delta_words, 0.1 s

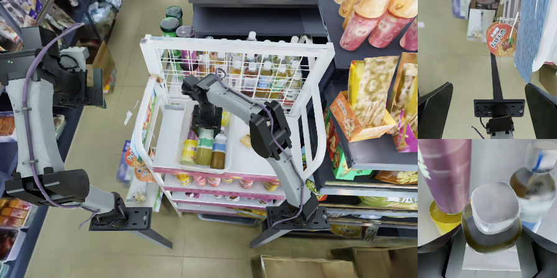R -23 812 465, -1 100 4, 99 2 -10, 56. L -366 567 431, 0 88 48, 100 1 -1, 87. Camera 898, -1 88 48, 100 2 0

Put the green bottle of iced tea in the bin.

R left 5 down 57 away 1 tipnear 1 cw 1 tipright 1 close 41 L right 0
